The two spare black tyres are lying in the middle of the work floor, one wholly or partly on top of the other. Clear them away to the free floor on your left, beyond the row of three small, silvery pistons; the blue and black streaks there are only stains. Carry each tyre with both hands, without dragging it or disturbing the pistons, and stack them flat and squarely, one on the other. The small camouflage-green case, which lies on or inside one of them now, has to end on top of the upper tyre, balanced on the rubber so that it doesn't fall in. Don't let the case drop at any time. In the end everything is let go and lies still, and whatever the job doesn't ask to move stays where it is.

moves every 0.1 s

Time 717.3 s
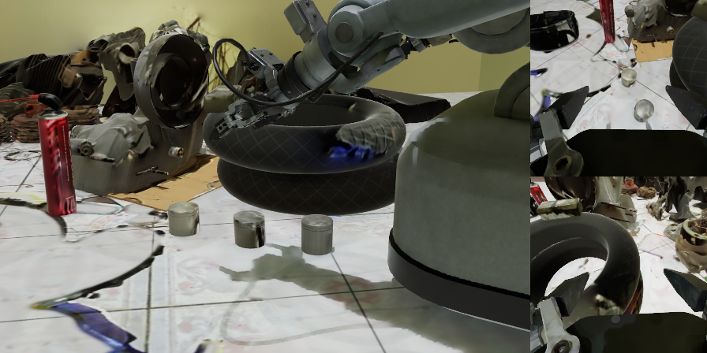C518 R553565633424562521526499596102e681474578 L486566508438561549565505576102e595489419

L499499507500502500500
L498497514500505499500
L495494532501511499500e467515491
L492491545502514499500e455523492
L491490552502516499500
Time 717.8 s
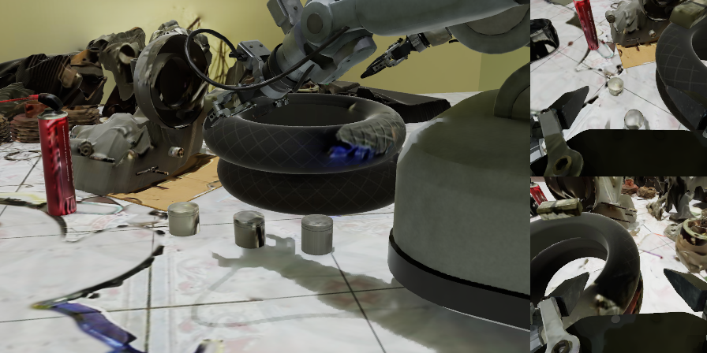C518 R553565633424562521526499596102e681474578 L484564519446562558575503567102e585494416

L492492553502517498500
L491493553502518499500
L491494553502518499500
L493495553502517499500
L493495552502517499500
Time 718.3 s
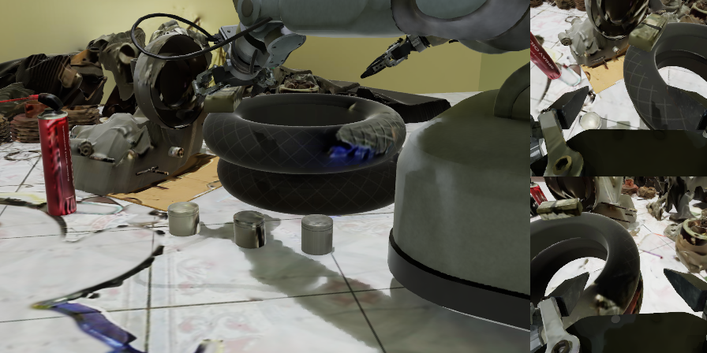C518 R553565633424562521526499596102e681474578 L480560549472560575593497537102e554509424

L494497552502517499500
L492497552502517499500
L493497552501517499500e437507532
L492496551501517500500e437502535
L494495550501518500500
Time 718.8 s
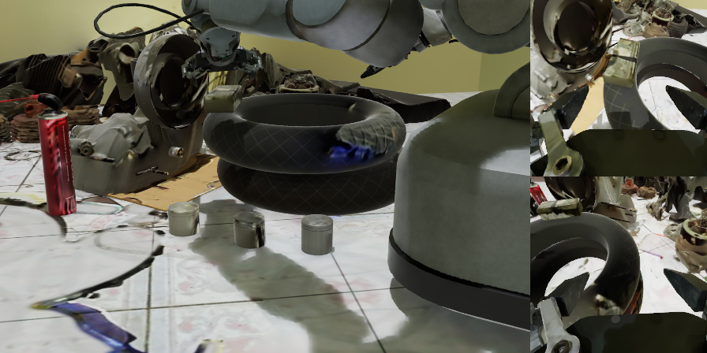C518 R553565633424562521526499596102e681474578 L477557576499557582600495505102e525513440

L494494551501517500500
L494492550501516500500
L496492548501515500500
L495495534501511501500
L496497522500507500500
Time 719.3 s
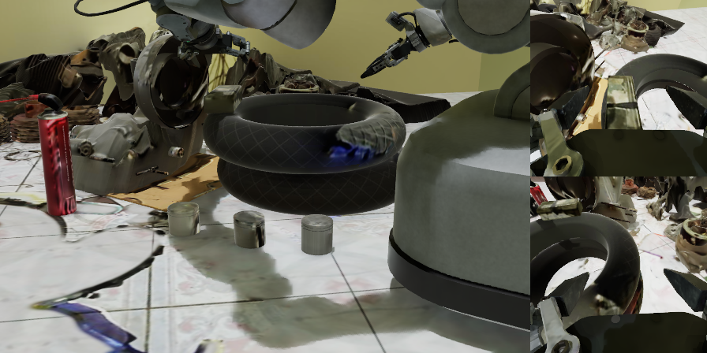C518 R553565633424562521526499596102e681474578 L475552599520555581598495479102e505511461

L497502508
L499500503
L501502500
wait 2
L501503500500499502500
L501504500499498504500
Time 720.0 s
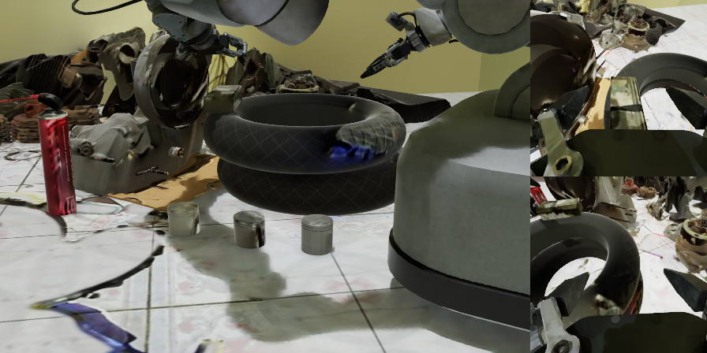C518 R553565633424562521526499596102e681474578 L474553600520556581598496479102e504511463

L504508500498496508494
L504511500497495511494
L508519499498497507490
L504525500500499503493
L501530499500500500493
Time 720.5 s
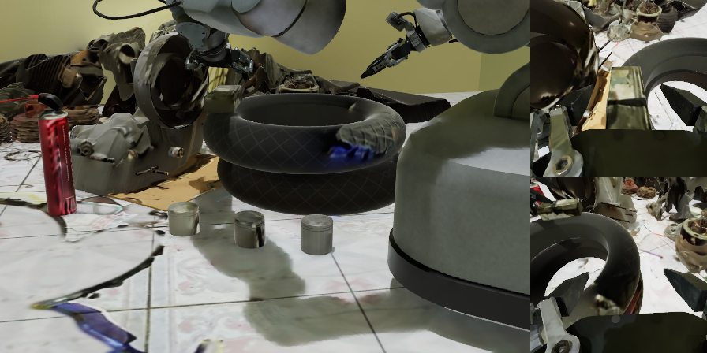C518 R553565633424562521526499596102e681474578 L476562600508559580598508484090e509513461

L499531498
L498523498
L500516499
L500507500500499500460
L500503500500500500460
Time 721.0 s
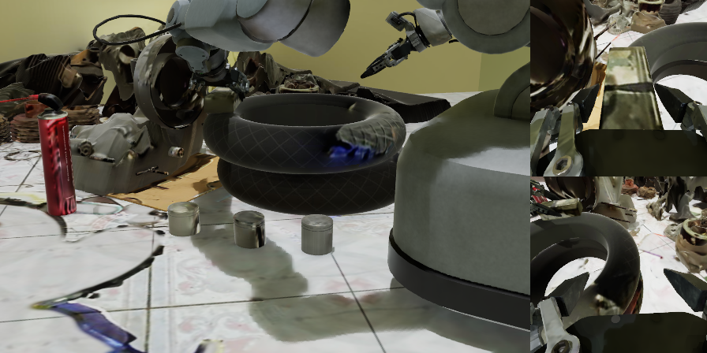C518 R553565633424562521526499596102e681474578 L475570600508560580599507484067e510514462

L500501500500500500460
L500500500500500500478
L499500500500500501480
L499500500500500501481
L499500500500500500482
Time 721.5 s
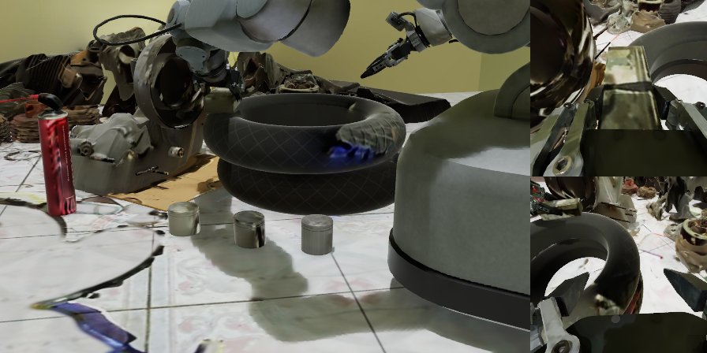C518 R553565633424562521526499596102e681474578 L475570600508560580598507484055e510514462

L499497500
L499493500
L500485500
L499478501
L498480502
L499485501
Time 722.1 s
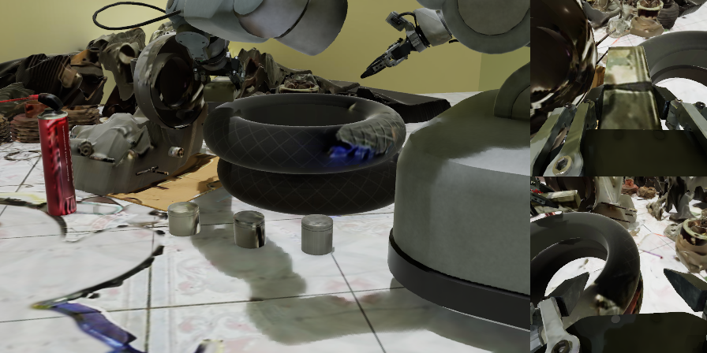C518 R553565633424562521526499596102e681474578 L476564600509560579598507484055e509513462

L499493500
L499496500
L499497500
L499497500
L499497500
L499497500
L499498500
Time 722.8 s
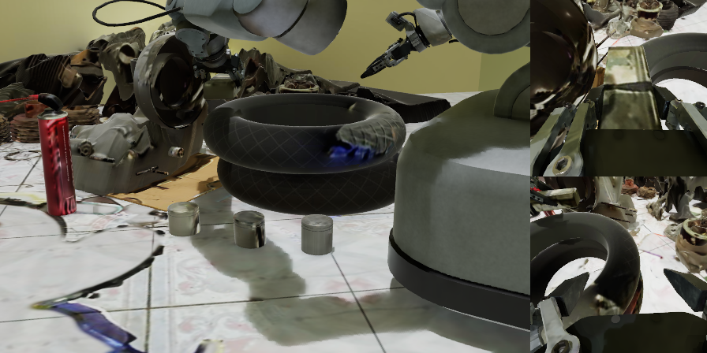C518 R553565633424562521526499596102e681474578 L476563600509560580598507484055e509513461

hold
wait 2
L497492497501499500490
L494486494501499499490
L481491480505497495490
L470498467509494492490
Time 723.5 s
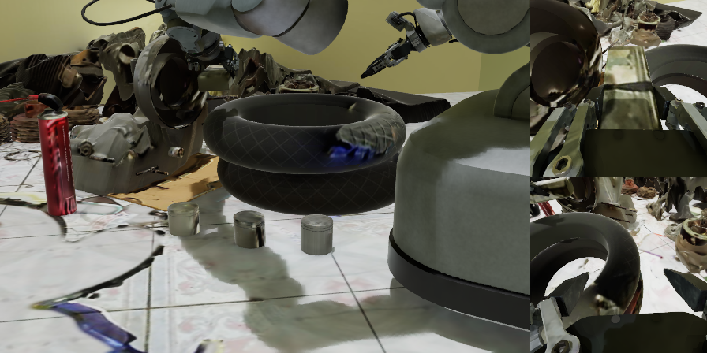C518 R553565633424562521526499596102e681474578 L473558597510555583599504485055e509513458

L463516453505491493490
L468523452503491494490
L472524452502491495490
L473526450501491496490
L475527451500491497490
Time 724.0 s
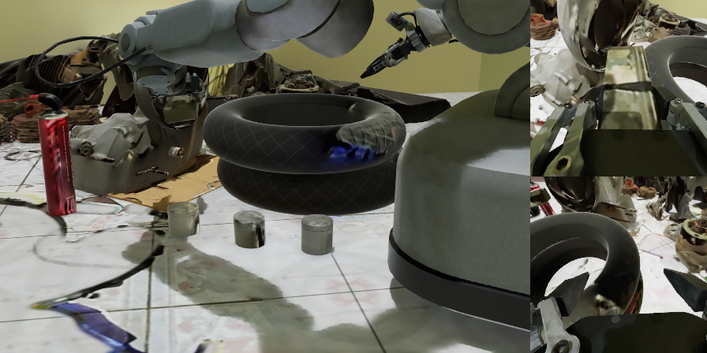C518 R553565633424562521526499596102e681474578 L456568571500548588600495502055e515511443

L476528451499491498490
L477529451499491498490
L477529450498491498490
L477531449498491499490
L477530450498490499490
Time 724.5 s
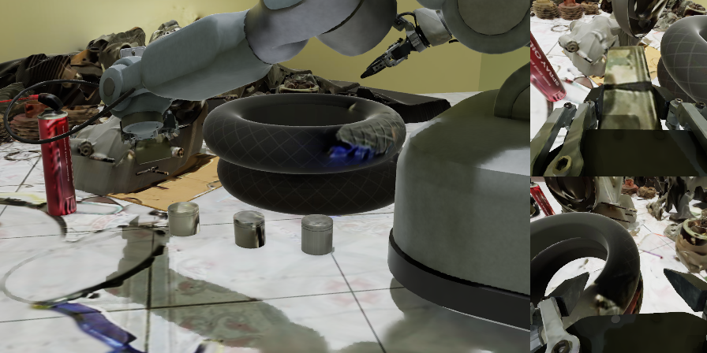C518 R553565633424562521526499596102e681474578 L444581546488549586598493518055e520510434

L480533449496490499490
L482532450496491501490
L485535451494490503490
L488538451492490504490
L495542460493493503490
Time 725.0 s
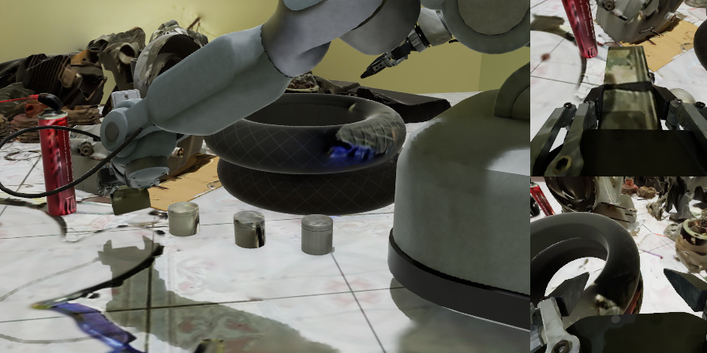C518 R553565633424562521526499596102e681474578 L437595525473555579594499533055e525509430

L496544468494494503490
L499539482496496502490
L502531492
L500521497
L500517498
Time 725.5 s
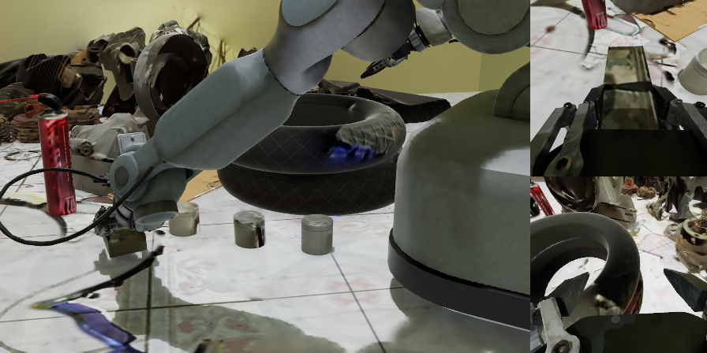C518 R553565633424562521526499596102e681474578 L436612516466558574592504538055e524511435

L501512500
L502509500
L502507500
L502506501
L502504501
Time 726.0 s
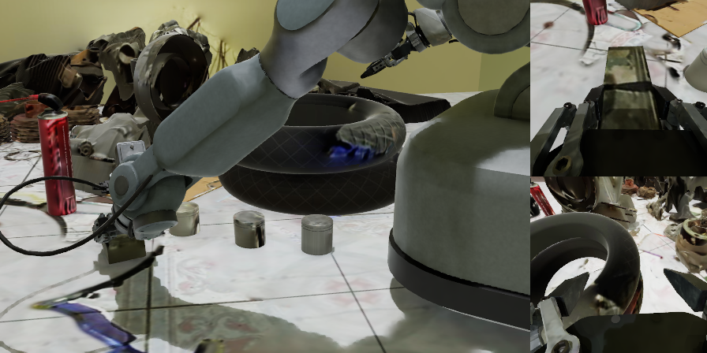C518 R553565633424562521526499596102e681474578 L435614516466558574592504539055e523512437

L504504500
L504504499
L504504500
L504504500
L504504500
L504504500
L504504500
L503503499
L503503499
L503503499
L503503499
L503503499
L502503499
L502502499500500499532
L502502499500500499532
L501502499500499500525
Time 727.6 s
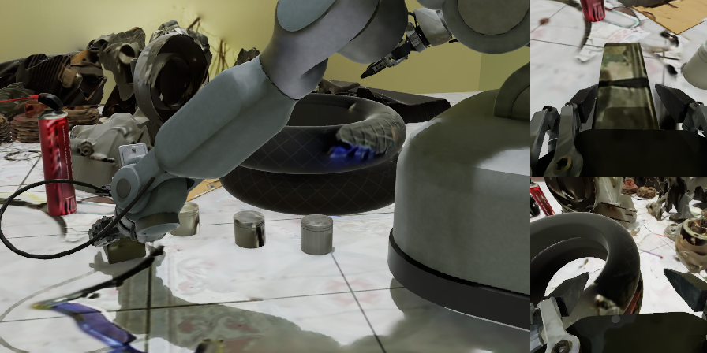C518 R553565633424562521526499596102e681474578 L436616516467559574592504538082e523513438

L498499500500499500508
L497497501
L496495501
L496495501
L496496501
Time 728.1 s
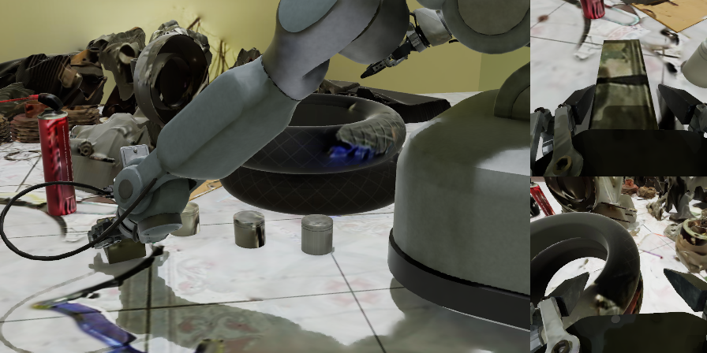C518 R553565633424562521526499596102e681474578 L437616516467559574592503539086e524512437

R496501503498500499500 L499492495500500501515
R492503505497500498500 L501487489500500501515
R485504510494498497500 L506475475501499501511
R481508512490497495500 L511466467
R482507516490497494500 L519461468501496498500
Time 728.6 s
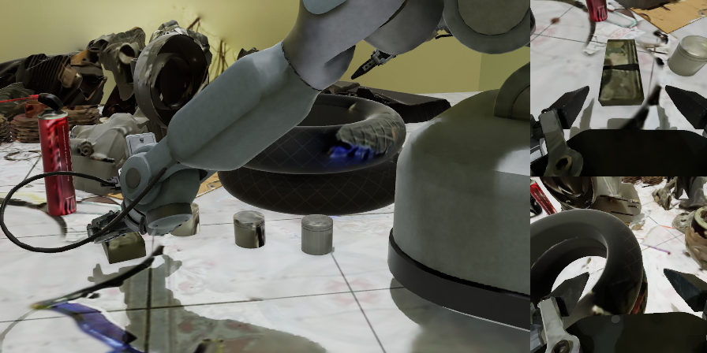C518 R547568636428569511524510596102e676478588 L442608504466560573591502541101e531508425

R484506514489497494500 L523456476502493496500
R487507513489496494500 L527460504503490494500
R488507513489496494500 L527468526503487491500
R490507512489497493500 L533467541505487488500
R490507511489496493500e477489545 L534467540504487487500
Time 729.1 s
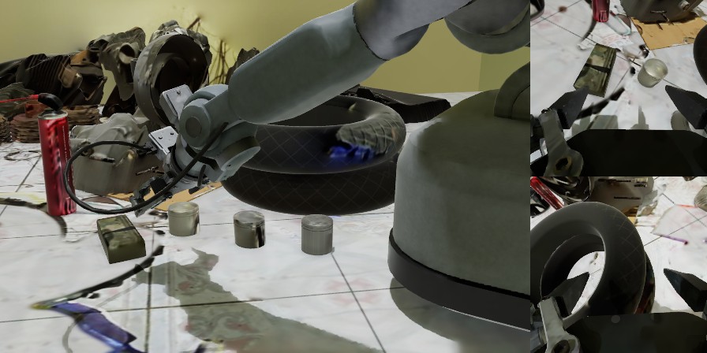C518 R541571640436577490520528594102e666480605 L459594509462565566578484560101e549502414

R491506510489496494500e475483547 L535466538503488487500
R495508511490496493500 L537465538504489487500
R495509509489496493500 L537465536504489487500
R494506510489496493500e470492533 L538467535503490487500
R495505511489497493500e469490532 L539468534503490487500
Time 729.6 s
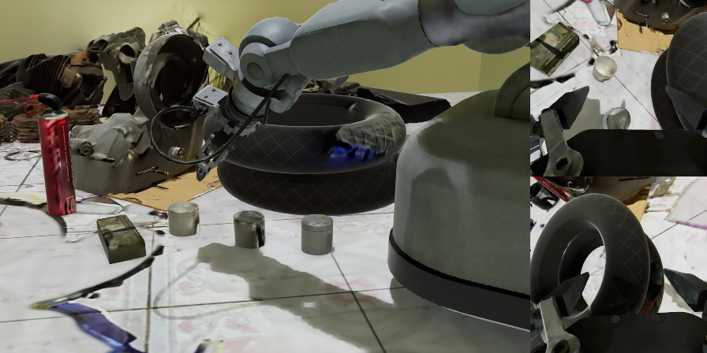C518 R537573642447579469517546587102e651475624 L481582526468573560556464574101e567506422

R498506511490496493500 L540470532502490486500e524507519
R497507509489496493500 L542475531502491485500e511503509
R498505510489496493500e460479533 L544478531501493486500
R501505512491496493500 L546484528501494486500
R502506511491496493500 L545486526501495486500e508504512
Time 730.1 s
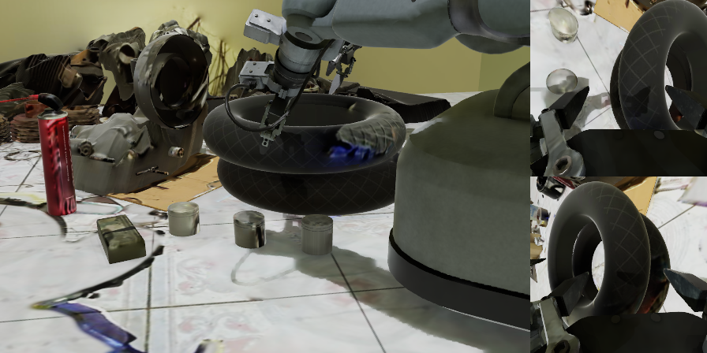C518 R536575644459575448516561577102e634469638 L505573540481580556531451581101e576509430

R500504508493498495500 L532492517500496490500e501503505
R501504507497499496500 L519493512500498495500
R502502503 L507495505
L501495503e494500497
L498497501e493500495
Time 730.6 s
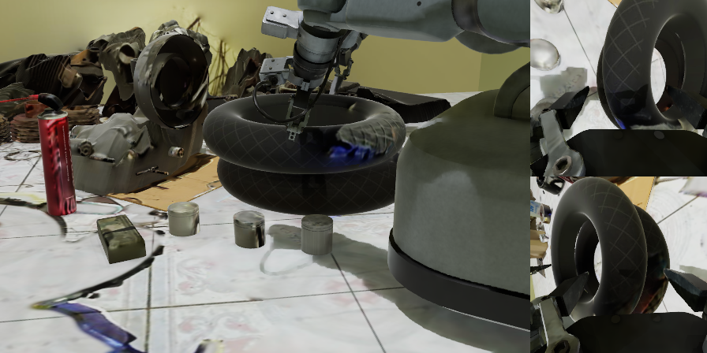C518 R537576645464575444517564575102e626467642 L513572544486582555525449582101e577510432

L496497500
L496497500
L497498500
L497498500
L496498499
L496497499
L497498500
L497498500
L496497499
L496497499
L497498500
L497498500
L496498499
L496497499
L496497500
L497498500
L497498500
L497498499
L497498499
L497497500
L497498500
L497498499
R498502498 L496500502
R496505496499500499500 L495502506500500499500
R492512490 L494509511e474507499
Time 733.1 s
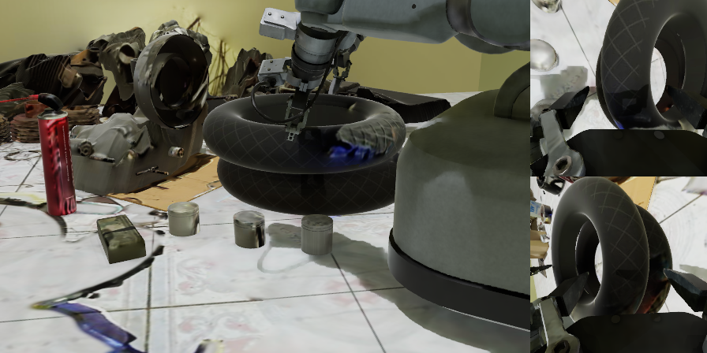C518 R536577644464574444517565574102e625467642 L513572545487582555525449582101e575511433

R490517487 L492515515e466508498
R489520484 L493522513
R490522484e484507500 L495523516
R490521485e483505501 L494522515e472507505
R492521487 L494521515e466506502
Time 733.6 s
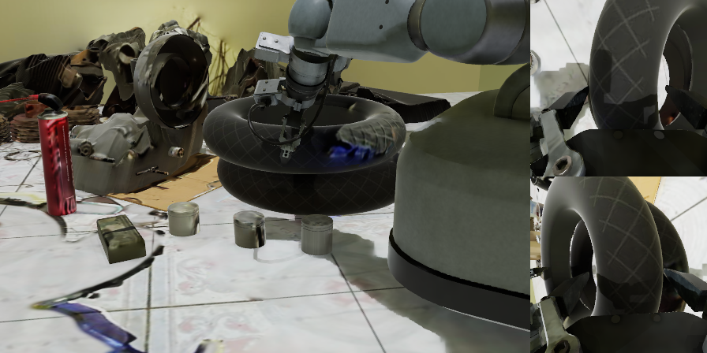C518 R529588636464574443518565574102e618472641 L510583554487582556524448582101e562515434

R494515491 L494516509
R496510494 L497510506
R500506498 L496504502e485500498
R501502499e496497502 L496499501e487499497
R502501500499500499469e496496502 L496499499499500501469
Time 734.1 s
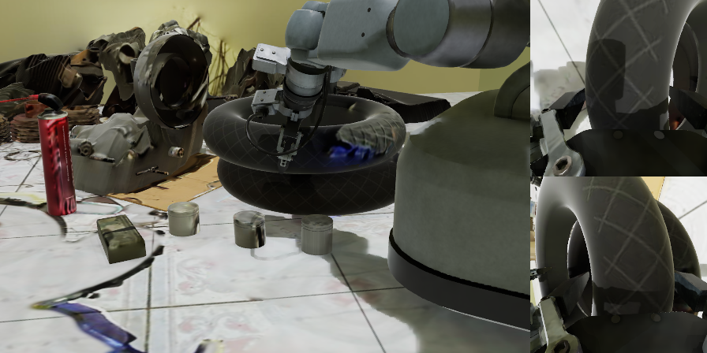C518 R527591633464574443518565574098e615474641 L510587557487582555525449582098e555516434

R502500502500500499469 L497499500500499500469
R500500501500500500478 L496499499500499500476
R500500500500500500479 L496499499500500500476
R500500501500500500479 L497499500500500500476
L497499500
R499494500 L496493500
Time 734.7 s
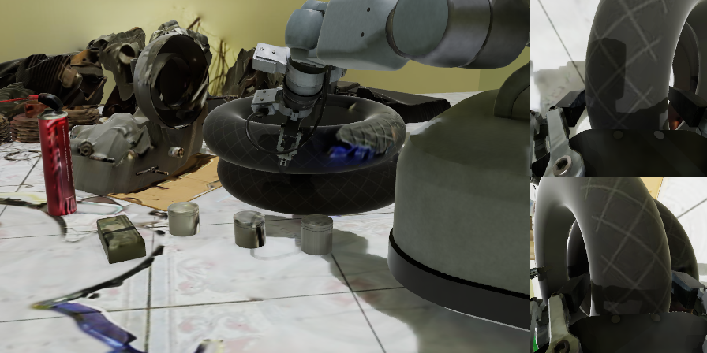C518 R528591634465574443518565574093e615473641 L510587557487582555525449582095e555516435

R498488499 L495488500
R496476497 L493474502e487498495
R492464497 L491462504e482498495
R487464499500500503490e506477508 L487463507502499503490
R487472499500500503490e501480508 L488470508503499503490
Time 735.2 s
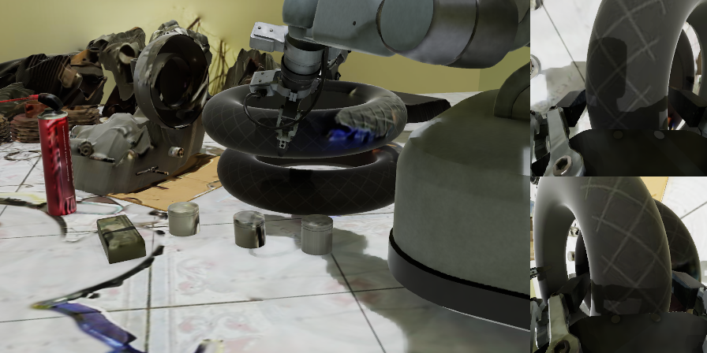C518 R528582633466575444520564574093e619467643 L509578556488584553524450583095e551515433

R492484497 L493482506e489499498
R493490497 L495487505e489499498
R493492497 L495489505
R493491497 L495489506
R493491498 L494489506
R493492497 L494489505
R493492497 L495489505
R493492497 L495489505
R489489491 L491486499
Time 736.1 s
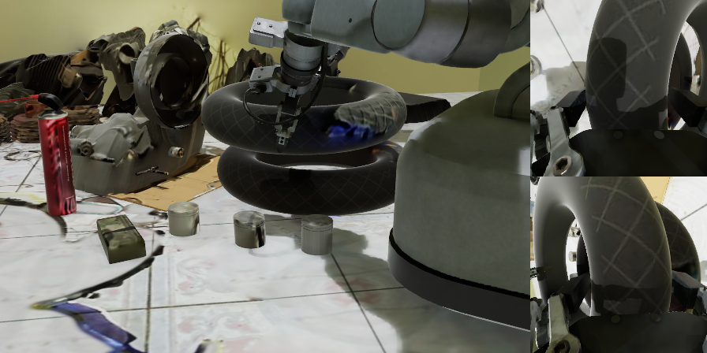C518 R528581633466576444520564574093e619465644 L509577556488584553524450583094e549515432

R485485485 L486483494
R477483470 L479481477
R473482456500499503490 L475481464e479473459
R472484446499499503490 L474483455e476462451
R473487444 L475486453
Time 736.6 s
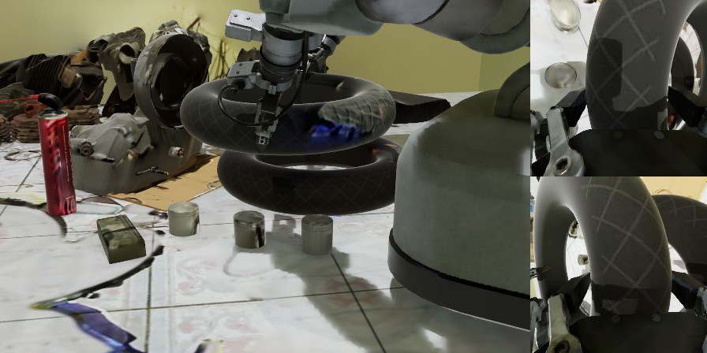C518 R519576617466576444520564574093e619464644 L500573540488584554524450583094e542504417

R475492442e488503501 L476490450
R475493441e484504501 L477492449
R476495442 L478495450e486447462
R475498443 L477498451e484446468
R476501442 L477501450
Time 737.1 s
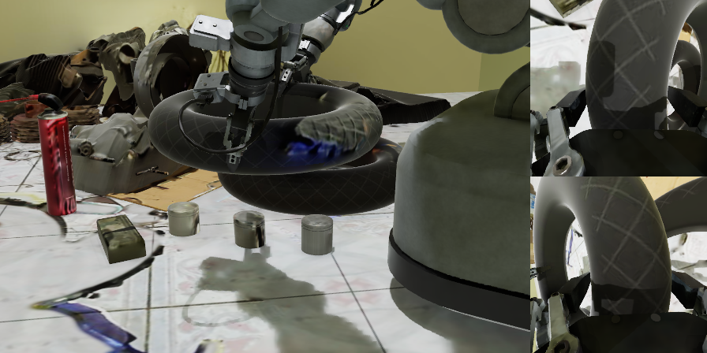C518 R507577586465575444519564574093e610470643 L488573509487583554524450583094e535478396

R476503442 L478503450
R475504443e469519492 L477504450
R475505443e467519489 L476505451
R475506444 L476507452
R474507444 L475508452
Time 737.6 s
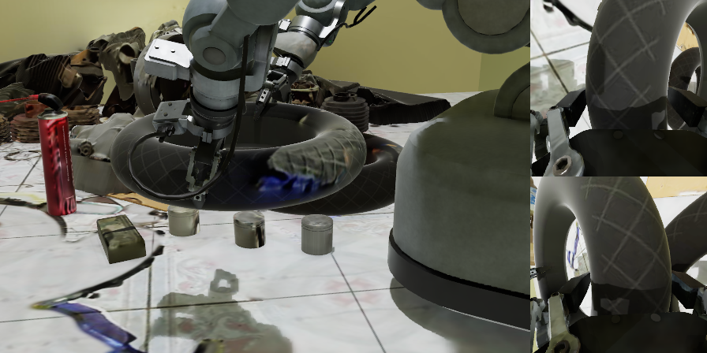C518 R496582559465575444519564575093e595481637 L477578481487583554524450583094e532460390

R477509442 L478509450
R479508441 L479508449e490482498
R483507440 L483506448e490483498
R485506440 L485505447
R490504439 L489504447
